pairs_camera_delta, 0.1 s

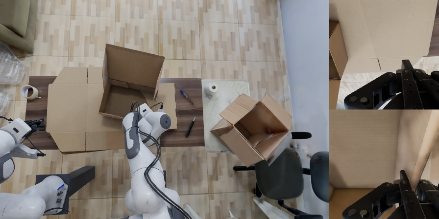R -192 62 1090, -58 2 82, -21 96 -18, 10. L -593 54 872, 1 -29 96, -99 -11 -2, 0. Camera 1250, 10 -15 -98

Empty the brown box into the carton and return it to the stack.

R: position x=+1 y=+1 z=+0 rotation rx=+0.1 ry=+0.3 rz=+0.3 grip=-10
